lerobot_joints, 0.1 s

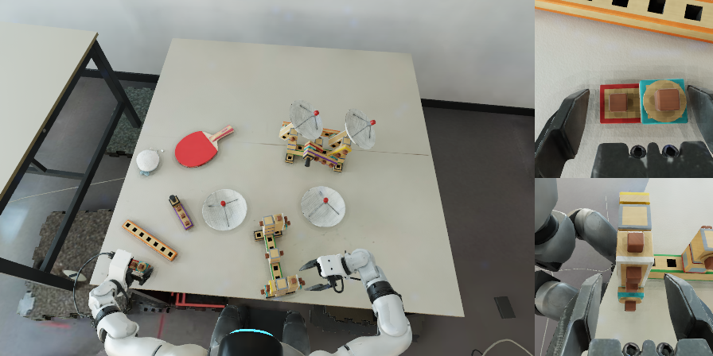R joints -69 -75 88 15 66 -26 80, 230 -122 144, -25 83 -50, 96 29 0, 51. L joints -28 76 -73 59 -89 -10 -51, 261 410 17, 68 -17 -71, -23 -97 1, 83. Camera 65 -12 1050, 47 2 -88, 6 -100 1
{"right_j1.pos": -68.9, "right_j2.pos": -74.8, "right_j3.pos": 87.9, "right_j4.pos": 14.6, "right_j5.pos": 65.8, "right_j6.pos": -26.1, "right_j7.pos": 79.9, "right_grip.pos": 60, "left_j1.pos": -27.9, "left_j2.pos": 76.4, "left_j3.pos": -73.3, "left_j4.pos": 59.1, "left_j5.pos": -89.4, "left_j6.pos": -9.8, "left_j7.pos": -50.8, "left_grip.pos": 99}

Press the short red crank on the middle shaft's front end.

{"right_j1.pos": -68.9, "right_j2.pos": -74.8, "right_j3.pos": 87.9, "right_j4.pos": 14.6, "right_j5.pos": 65.8, "right_j6.pos": -26.1, "right_j7.pos": 79.9, "right_grip.pos": 62, "left_j1.pos": -27.7, "left_j2.pos": 76.2, "left_j3.pos": -73.3, "left_j4.pos": 58.9, "left_j5.pos": -89.3, "left_j6.pos": -10.0, "left_j7.pos": -50.4, "left_grip.pos": 50}
